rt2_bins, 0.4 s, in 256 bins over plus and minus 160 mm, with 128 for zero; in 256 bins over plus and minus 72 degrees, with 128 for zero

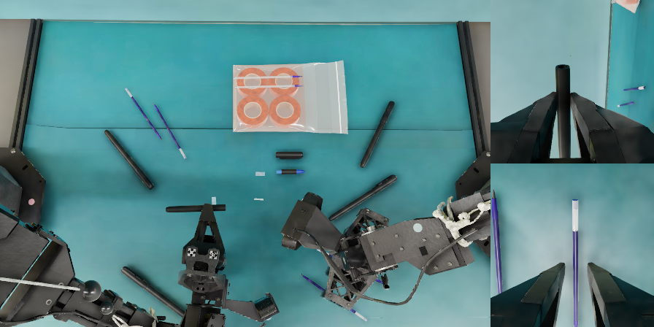R -95 -162 17, 2 0 -100, 89 -45 2, 16. L -30 62 103, 99 -11 1, 1 4 -100, 9. Camera -167 7 801, 30 0 -95, 1 -100 0

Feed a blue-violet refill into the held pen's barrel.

0 128 127 126 128 128 129 188 128 128 128 128 128 128 255
